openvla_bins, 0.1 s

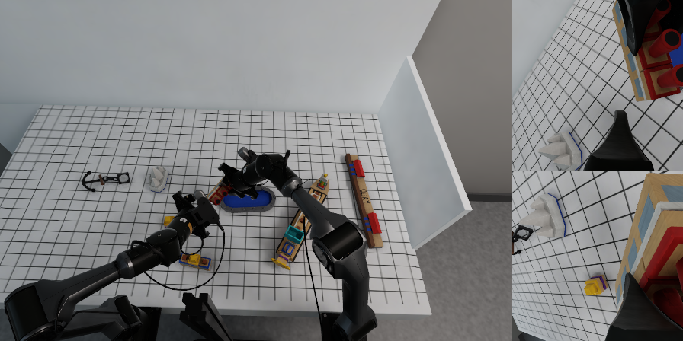R -91 49 951, -59 24 77, 69 65 32, 31. L -158 98 888, 21 -32 92, 52 84 17, 51. Camera 988, 2 -54 -84

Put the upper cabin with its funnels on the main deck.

132 128 127 135 127 116 46 128 128 128 128 128 128 132
